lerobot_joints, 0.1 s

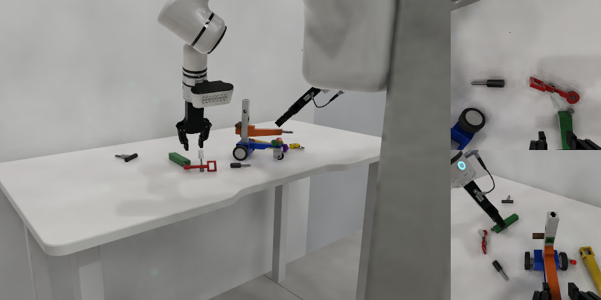R joints -2 93 -155 -123 -18 48 -310, 267 -78 112, 59 38 -71, 53 -85 0, 30. L joints -27 -108 112 88 -33 -74 162, 375 147 62, 30 -18 -94, 32 94 -8, 34. Camera -465 763 318, 73 -63 -26, -65 -76 0
{"right_j1.pos": -2.0, "right_j2.pos": 92.9, "right_j3.pos": -155.3, "right_j4.pos": -122.9, "right_j5.pos": -18.2, "right_j6.pos": 48.4, "right_j7.pos": -309.5, "right_grip.pos": 49, "left_j1.pos": -26.9, "left_j2.pos": -108.0, "left_j3.pos": 111.7, "left_j4.pos": 87.6, "left_j5.pos": -32.8, "left_j6.pos": -74.1, "left_j7.pos": 161.9, "left_grip.pos": 54}

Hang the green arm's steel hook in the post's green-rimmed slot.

{"right_j1.pos": -2.1, "right_j2.pos": 93.0, "right_j3.pos": -155.2, "right_j4.pos": -122.9, "right_j5.pos": -18.1, "right_j6.pos": 48.3, "right_j7.pos": -309.7, "right_grip.pos": 50, "left_j1.pos": -29.6, "left_j2.pos": -109.1, "left_j3.pos": 110.7, "left_j4.pos": 84.8, "left_j5.pos": -31.3, "left_j6.pos": -76.3, "left_j7.pos": 158.4, "left_grip.pos": 57}
